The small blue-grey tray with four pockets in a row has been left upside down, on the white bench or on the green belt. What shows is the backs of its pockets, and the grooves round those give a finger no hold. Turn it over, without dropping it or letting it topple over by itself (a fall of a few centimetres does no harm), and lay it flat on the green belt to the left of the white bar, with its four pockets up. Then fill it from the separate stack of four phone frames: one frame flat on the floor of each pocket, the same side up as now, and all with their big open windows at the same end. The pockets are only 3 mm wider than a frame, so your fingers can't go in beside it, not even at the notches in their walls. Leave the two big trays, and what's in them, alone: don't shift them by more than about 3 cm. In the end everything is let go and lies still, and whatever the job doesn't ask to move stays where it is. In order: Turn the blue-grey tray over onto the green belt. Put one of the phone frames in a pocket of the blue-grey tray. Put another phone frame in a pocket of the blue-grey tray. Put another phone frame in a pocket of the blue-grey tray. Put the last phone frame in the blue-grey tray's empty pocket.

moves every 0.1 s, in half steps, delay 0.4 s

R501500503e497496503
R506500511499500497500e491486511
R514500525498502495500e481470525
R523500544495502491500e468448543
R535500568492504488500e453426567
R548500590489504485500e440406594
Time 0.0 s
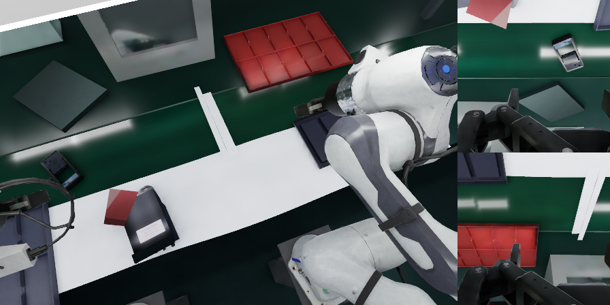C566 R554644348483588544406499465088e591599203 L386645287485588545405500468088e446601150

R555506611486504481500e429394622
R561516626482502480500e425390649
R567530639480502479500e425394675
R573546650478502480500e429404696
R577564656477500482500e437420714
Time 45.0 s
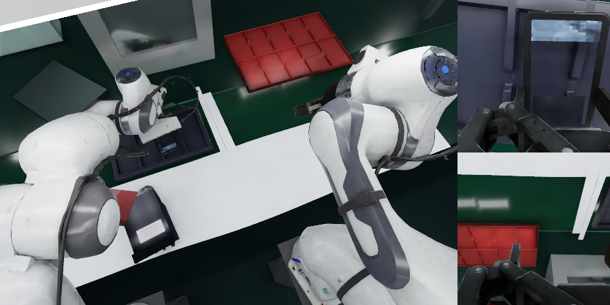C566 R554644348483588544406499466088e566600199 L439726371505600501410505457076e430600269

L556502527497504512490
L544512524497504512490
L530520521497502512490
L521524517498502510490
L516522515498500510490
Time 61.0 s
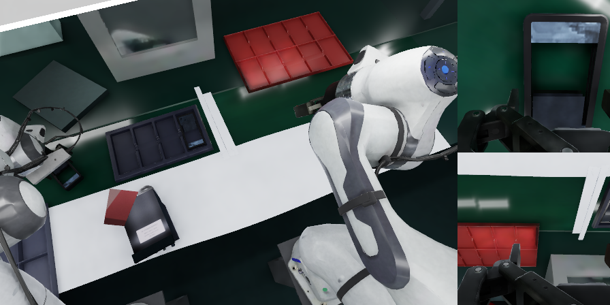C566 R554644348483588544406500466088e566600199 L339739339500600500433500426088e397604264

hold
hold
L504498500
L504498500
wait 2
L501498498501500498462
L501498498500498500462
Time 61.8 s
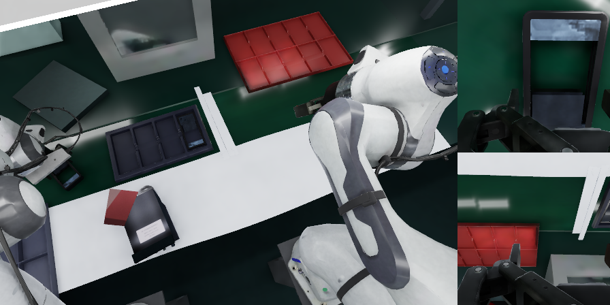C566 R554644348483588544406500466088e566600199 L338739339500600500433500425088e397604264

L501498498500500500463
L503498499500500500473
L503498499500500500473
L503498499500500500473
hold
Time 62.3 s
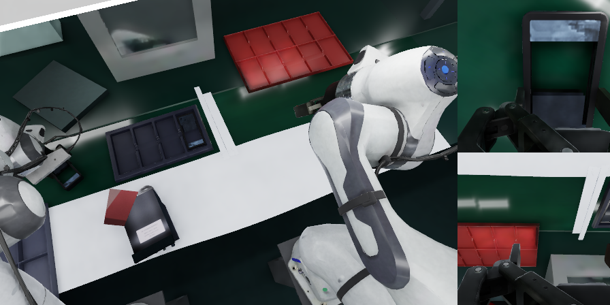C566 R554644348483588544406500466088e566600199 L338739339500600500434500425076e397603264

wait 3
L514456502
L527414507500502500490
L557416514498506499490
L580434515498510499490
L598464514496512500490
L576490503495508502490
L573502501494506504490
L569502504494508504490
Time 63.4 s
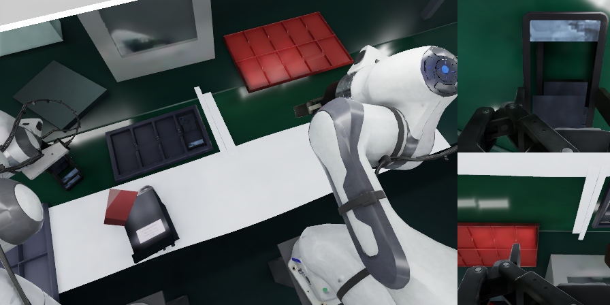C566 R554644348483588544406500466088e566600199 L343729343501600502431502427076e400600262

L578500510496510505490
L560496507497506507490
L562496508497506507490
L565494509497508507490
L575496513497510507490
